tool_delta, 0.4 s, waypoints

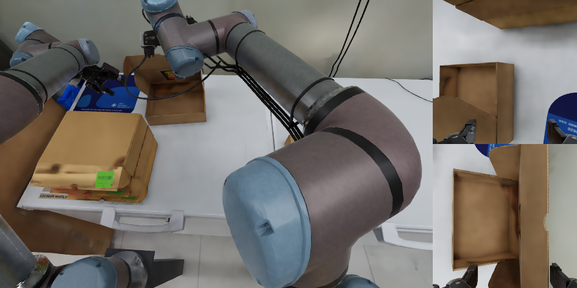R -135 471 604, -3 90 44, -6 -44 90, 88. L -421 600 618, 58 81 4, -81 59 -5, 88. Camera 750, -2 87 50, 100 2 0

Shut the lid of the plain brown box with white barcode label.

R500398529506500500500 L500500500
